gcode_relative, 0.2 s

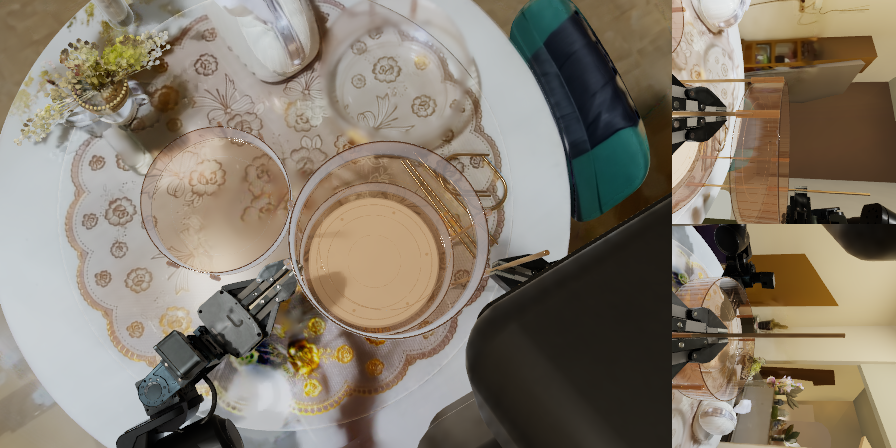R 129 -85 281, 73 69 0, 69 -73 0, 5. L 261 120 176, 24 -97 1, -97 -24 0, 5. Camera 172 104 887, 16 -9 -98, -50 -87 0

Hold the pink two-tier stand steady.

T1 G91 G1 X-0.4 Y-0.7 Z-6.7 A-0.3 B0.2 C0.1 S0.0
T2 G91 G1 X-0.5 Y-0.3 Z0.2 A0.0 B0.0 C0.0 S0.0
